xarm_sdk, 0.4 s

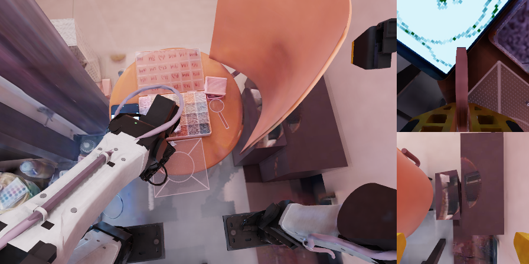R 278 -343 306, 47 1 -88, -1 -100 -1, 94. L 190 91 22, 7 7 -99, 65 -76 -1, 7. Camera 62 16 625, 31 -8 -95, -11 -99 5
right.set_servo_cartesian([277.7, -342.9, 306.0, -179.3, -28.2, -0.7])
right.set_gripper_position(850)
left.set_servo_cartesian([189.9, 91.5, 21.8, -179.4, -5.8, 40.4])
left.set_gripper_position(68)

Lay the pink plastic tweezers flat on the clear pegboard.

right.set_servo_cartesian([277.7, -342.8, 306.2, -179.3, -28.3, -0.7])
left.set_servo_cartesian([190.5, 90.7, 41.5, -178.7, -6.2, 39.7])
left.set_gripper_position(12)
